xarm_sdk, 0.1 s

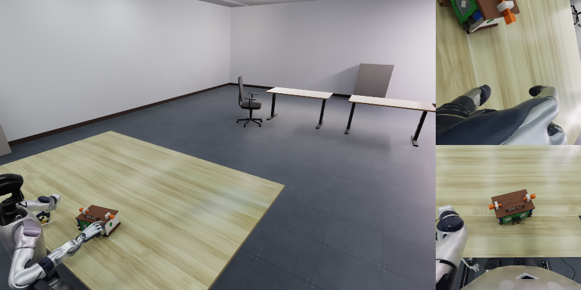R 243 -251 215, 73 29 -62, 68 -20 70, 42, tips -2 68 136, 0 125 134, -12 81 87, -26 81 86, -39 85 77. L 175 361 10, 4 4 -100, -68 73 0, 41, tips 0 71 135, 0 126 135, 12 82 88, 27 82 88, 40 85 79. Camera -206 -1270 1109, 76 50 -41, 55 -84 0
right.set_servo_cartesian([242.7, -251.3, 215.3, 131.6, -19.9, 94.8])
right.set_gripper_position(389)
right.move_thumb(-2.1, 68.5, 136.2)
right.move_index(0.0, 124.5, 133.7)
right.move_middle(-11.5, 80.7, 86.5)
right.move_ring(-26.4, 81.3, 85.7)
right.move_little(-39.3, 84.9, 76.8)
left.set_servo_cartesian([175.1, 361.0, 10.1, 179.9, 3.1, -137.0])
left.set_gripper_position(381)
left.move_thumb(0.2, 70.6, 135.5)
left.move_index(-0.4, 126.1, 135.1)
left.move_middle(11.7, 81.7, 88.0)
left.move_ring(26.8, 82.0, 88.0)
left.move_little(40.1, 85.5, 79.3)

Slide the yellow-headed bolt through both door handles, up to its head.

right.set_servo_cartesian([242.5, -251.2, 215.3, 131.6, -19.9, 94.8])
right.set_gripper_position(410)
right.move_thumb(-2.2, 69.0, 136.1)
right.move_index(0.0, 124.2, 133.7)
left.set_gripper_position(371)
left.move_thumb(0.3, 71.2, 135.3)
left.move_index(-0.2, 125.5, 135.0)
left.move_middle(11.7, 81.7, 87.9)
left.move_ring(26.8, 82.0, 88.1)
